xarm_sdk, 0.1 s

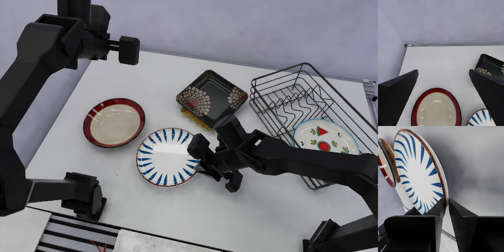R 155 30 58, 1 64 -76, -24 -74 -63, 5. L 353 304 283, 76 0 -64, -1 -100 -1, 86. Camera -126 7 709, 54 10 -84, 19 -98 1
right.set_servo_cartesian([154.6, 30.3, 57.7, -140.6, 8.7, -11.3])
right.set_gripper_position(51)
left.set_servo_cartesian([352.5, 303.7, 283.1, -179.1, -49.8, -1.3])
left.set_gripper_position(850)

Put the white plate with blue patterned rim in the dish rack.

right.set_servo_cartesian([154.5, 31.3, 72.2, -136.4, 8.2, -10.2])
right.set_gripper_position(0)
left.set_servo_cartesian([352.5, 303.7, 283.1, -179.1, -49.9, -1.3])
